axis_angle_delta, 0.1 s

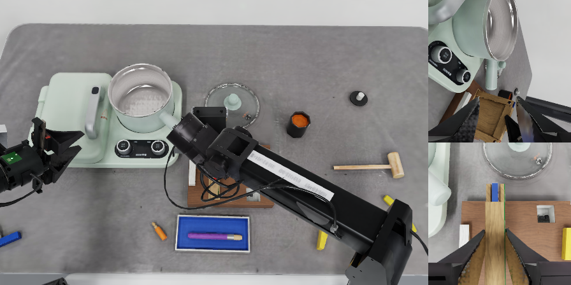R 329 -7 165, 54 -1 -84, 0 -100 1, 18. L 298 267 242, 67 -55 -50, 39 -31 87, 32. Camera 8 12 849, 44 -2 -90, 1 -100 3

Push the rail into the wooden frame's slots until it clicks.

right position: -0.1 0.0 -0.6; rotation: -0.35 0.94 -0.01 1.3; gripper: 0.0
left position: 0.0 0.0 0.0; rotation: 0.91 0.03 0.41 0.1; gripper: 3.2
